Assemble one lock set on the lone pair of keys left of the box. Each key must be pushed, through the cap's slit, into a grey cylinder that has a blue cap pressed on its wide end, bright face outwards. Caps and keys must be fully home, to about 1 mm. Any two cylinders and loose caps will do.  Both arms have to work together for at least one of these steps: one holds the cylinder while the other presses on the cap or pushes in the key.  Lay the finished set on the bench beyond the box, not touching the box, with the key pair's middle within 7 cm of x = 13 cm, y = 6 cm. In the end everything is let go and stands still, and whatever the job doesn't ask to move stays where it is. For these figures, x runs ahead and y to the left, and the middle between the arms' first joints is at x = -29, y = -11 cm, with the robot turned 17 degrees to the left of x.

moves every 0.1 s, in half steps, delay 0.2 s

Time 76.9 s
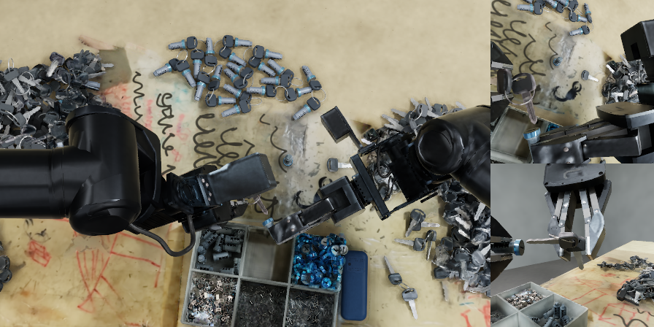C575 R510726284413521456517598512012e600679261 L495730300542587525531512406025e400654274

R504492506519496477490
R500492506509498487490e507470512
R500494506e501476512
R500502506
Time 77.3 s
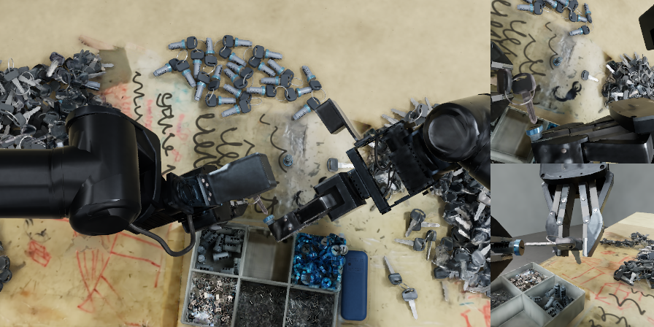C575 R510725286418539458532592523012e602675262 L495730300542587525531512406025e400654274

R497500508
R496498506495500508490
R498498504489498519490
R496502502485500521490
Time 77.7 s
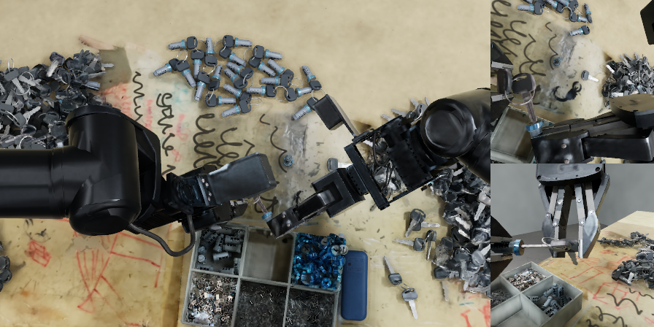C575 R510725287418539457532592523012e601673264 L495730300542587525531512406025e400654274

R494504500485500519490
R496504500485500519490e483508509
R496504500485500519490e481508509
R494504506493498510490
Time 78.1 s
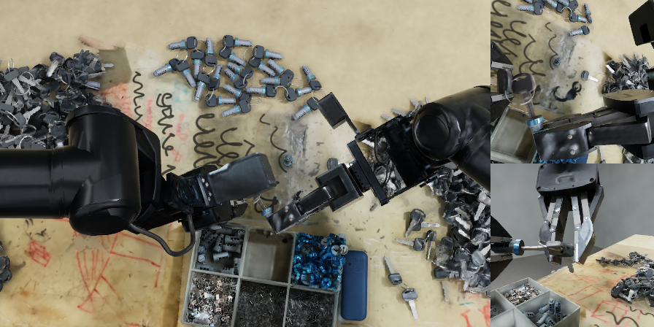C575 R510725288414522454517598514012e598675265 L495730300542587525531512406025e400654274

R489504515
R487500517
R489500515
R491500511
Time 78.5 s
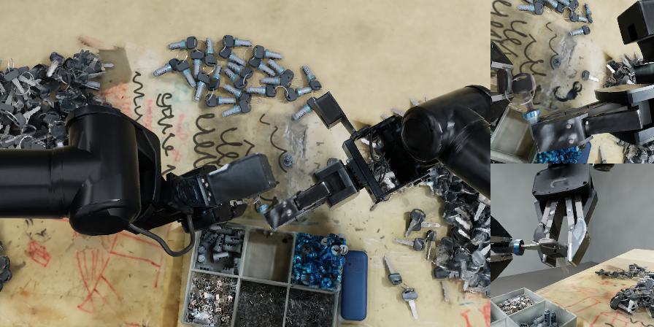C575 R508725290413513453510599509012e594676267 L495730300542587526531513406025e400654274

R491498513 L504500496
R491498513 L506500496
R493500508
R493500508
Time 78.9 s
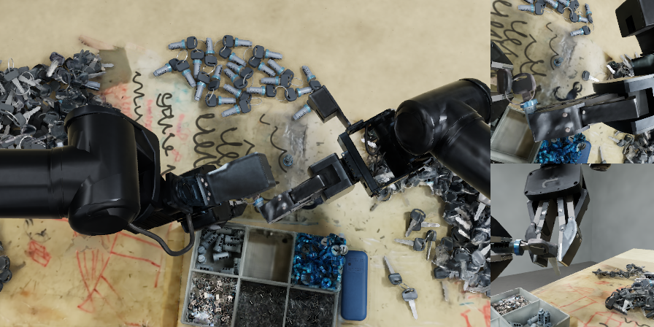C575 R507725292413513453510599509012e591676268 L495730300542587525531512406025e399654273

R493500508
R492500506
R494500502
L504498496
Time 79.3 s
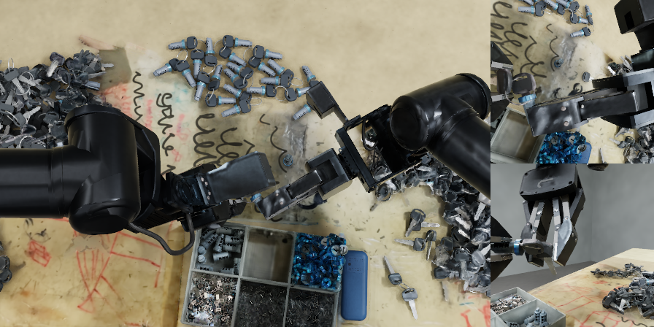C575 R506725293413514453511599509012e590676270 L495730301542587526532513406025e400654274

L504498496
L504498496
L504498496
L504498496
L504498496
L504498496
L504498496
L504498496
L504498496
L504498496
R500498498 L504498496
R502498496500498498490 L504498496
R502500496500498498514 L504498498
R500500500500498500513
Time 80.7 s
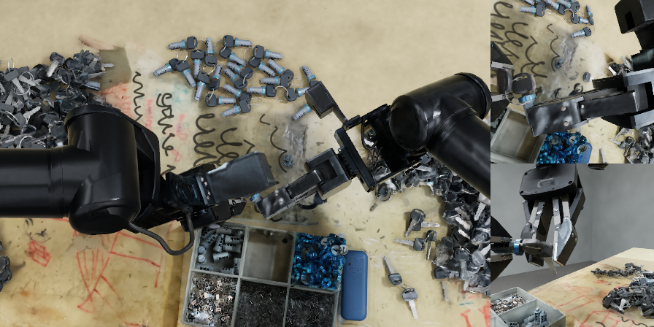C575 R506725293413514452511599509012e589676270 L495730301542587526532513406025e400654274

R500500500500498500510
L494502504
L494502504
L494502504
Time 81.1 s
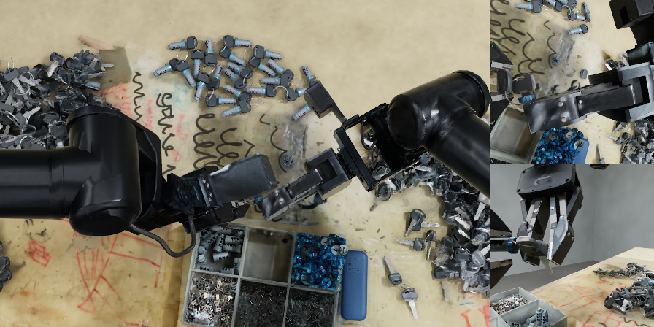C575 R506725293414514451511599509023e589675270 L496730300543587525531512406025e400654274

L496502502
R514498507 L496502502
R531494516 L498502502
R548494531502504494500
R559496540501508490500
R544496531499508492500
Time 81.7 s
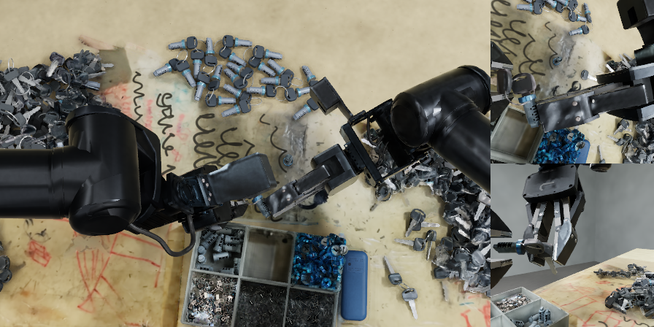C575 R510724295414514451511599509023e589674271 L495730300543587525531512406025e400654274

R517504521499512482500 L496500500490498497490
R501512518498518472500 L492500501482496495490
R499508522498522470500 L488496507473492492490
R501510520496522470500e522484495 L490492507469490488490
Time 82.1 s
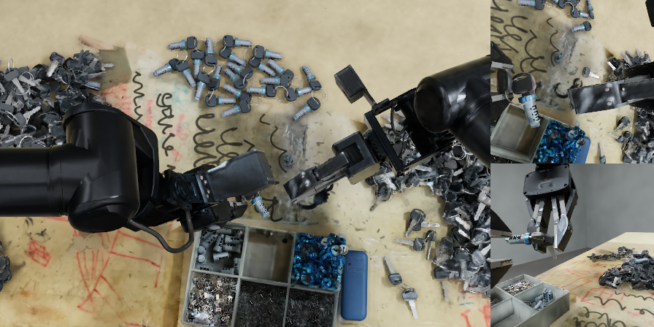C575 R516725300413525457524597507023e592671271 L495731300543588521532507405025e399654273

R503512518496522470500e526478494 L489492513469488488490
R509518519500520466500 L489494509467488488490
R505514518498520468500 L489494509467488490490
R503514516498520468500 L487496509467490490490
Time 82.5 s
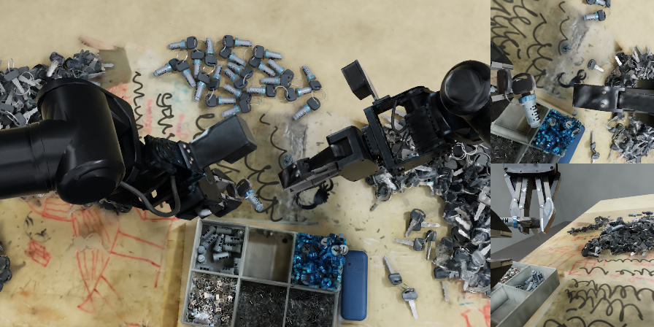C575 R515727305415544471546589499023e596668269 L492730300549587503537482409025e397654272

R505514514498520466500 L489496509467490488490
R503512512498520468500 L490496507465488488490
R501510512498518468500 L490496505465490490490
R501510512498518468500 L488498505467490490490
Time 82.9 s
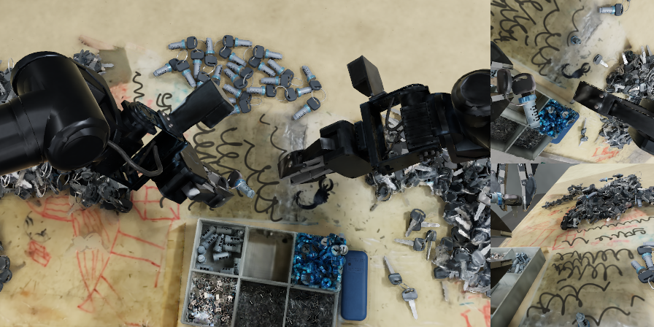C575 R515730309425564483566575489023e601664267 L490729301557581486541457420025e397654272

R499508514498518470500 L488498505465490488490e512520505
R499508514498520470500 L488500503465490488490e514522507
R497508514498520468500e498506500 L492498506467490488490
R495508512498518468500e492514503 L492496504465490490490
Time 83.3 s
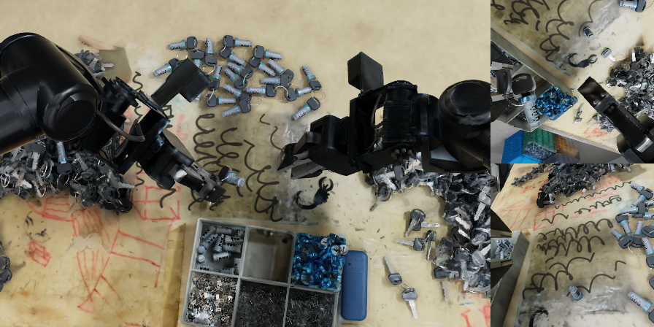C575 R515733313440580492579557476023e603660267 L487728302564571471542435436025e400656273

R489508511496520472500 L490500505465490490490
R489508509496518472500 L490500503465490488490
R489508511498518470500 L488502503465490490490
R491508513498518470500e465530514 L488500505465490490490
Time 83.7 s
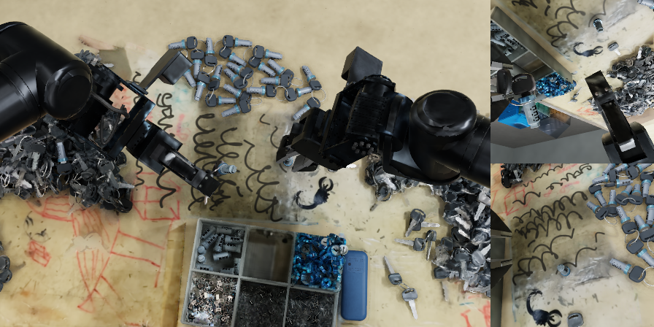C575 R516736316461592498585535462023e601661268 L485727303572556459539418458025e404659276

R489508511498518470500e459540515 L490500505465490490490
R485512509496520472500 L488502505465490490490
R484530507496516474500 L490502503467490490490
R491540511499514478500 L490502503471492492490
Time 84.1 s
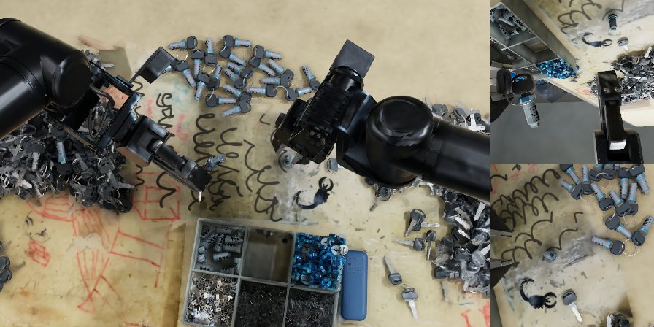C575 R516737320484599501584514448023e594665272 L482726303579538452534408483025e409662278

R496536504499510484500 L494502502480496495490
R496532500500504494500e480526499 L500504500490498499490
R498530498e490526495
R498528494
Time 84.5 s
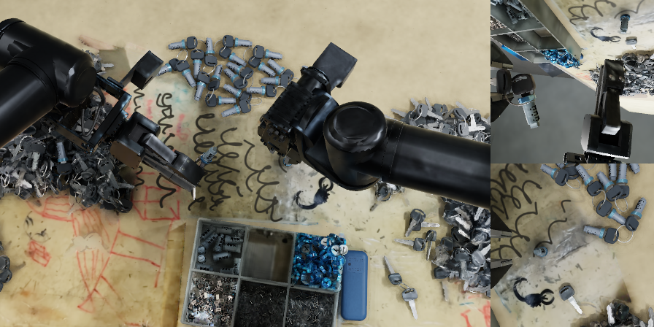C575 R515744322498600501581502441023e585667275 L480726304583526451530405501025e415665280

R496520498 Le502486506
R498518498 Le502484506
R500518498500500498500
R500520498 L502496502
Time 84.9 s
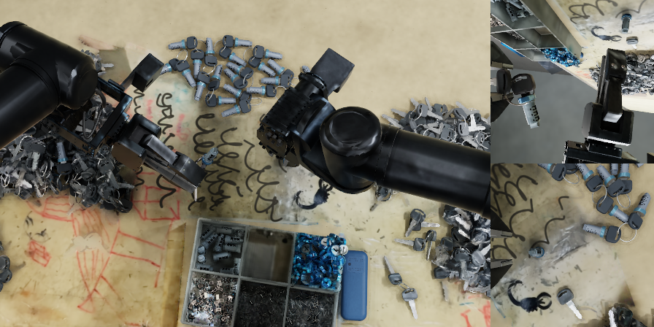C575 R515748322498600501580502440023e584670275 L480726304583525451530405503025e415664281

R498518498
R498514498
R498508498
R500504498
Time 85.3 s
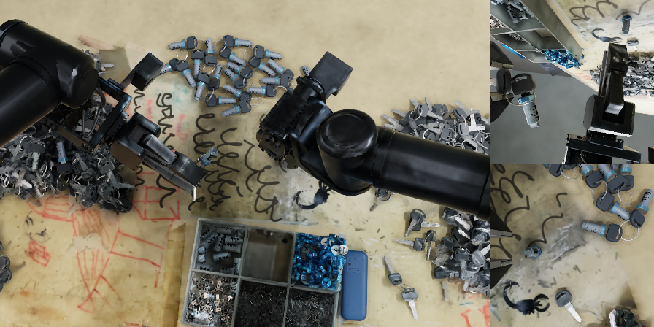C575 R515751322499600501580501440023e583671274 L480726304583525450530405502025e415663281

hold
R500504498
hold
hold
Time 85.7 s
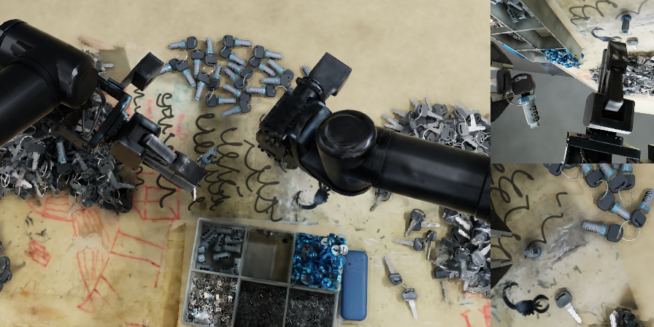C575 R515751322499600501580501440023e583672274 L480726304583525450530405502025e416663281

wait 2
R513516509498498498500
R521528517498496498500
R521528515500496498500
R510526505
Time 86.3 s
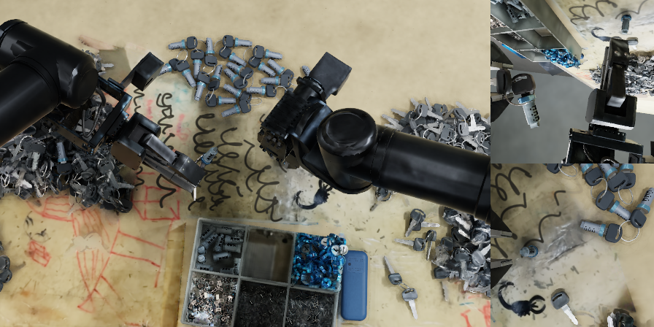C575 R516754323499600500581501442023e583672274 L480726304583525450530405502025e416663281

R502526502
R500524500
R500520498
R500516498e496518492
